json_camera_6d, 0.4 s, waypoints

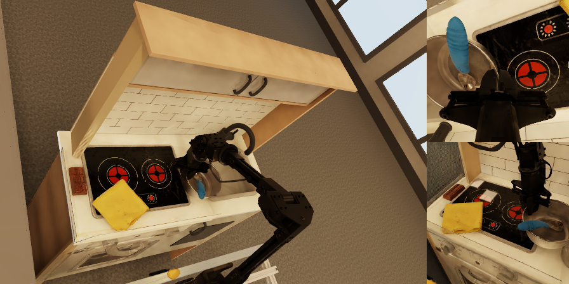R -75 84 953, -42 53 74, -91 -20 -37, 6. Camera 790, 56 -49 -67
{"arm": {"position": [-0.075, 0.084, 0.953], "rotation": [0.056, 0.823, -0.566, -0.907, -0.195, -0.373], "gripper": 0.006}}

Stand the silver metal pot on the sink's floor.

{"arm": {"position": [-0.011, 0.084, 1.018], "rotation": [-0.032, 0.793, -0.609, -0.910, -0.274, -0.310], "gripper": 0.000}}
